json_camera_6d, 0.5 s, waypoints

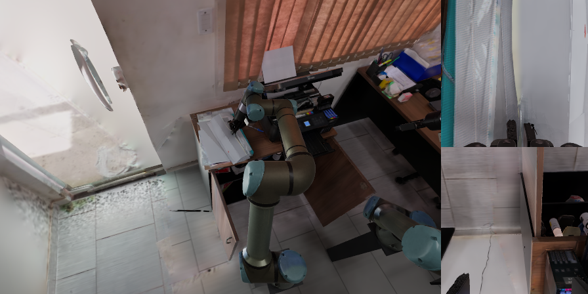R 823 -92 1020, -16 8 98, -96 23 -18, 88. L 73 -86 1288, -31 63 71, -85 15 -50, 9. Camera 1103, 1 -54 -84
{"right": {"position": [0.823, -0.092, 1.020], "rotation": [0.237, 0.970, -0.044, -0.958, 0.226, -0.175], "gripper": 0.088}, "left": {"position": [0.073, -0.086, 1.288], "rotation": [0.421, 0.765, -0.488, -0.851, 0.147, -0.504], "gripper": 0.009}}

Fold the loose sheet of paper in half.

{"right": {"position": [0.823, -0.092, 1.020], "rotation": [0.237, 0.970, -0.044, -0.958, 0.226, -0.175], "gripper": 0.088}, "left": {"position": [0.073, -0.103, 1.252], "rotation": [0.420, 0.765, -0.488, -0.851, 0.146, -0.504], "gripper": 0.077}}
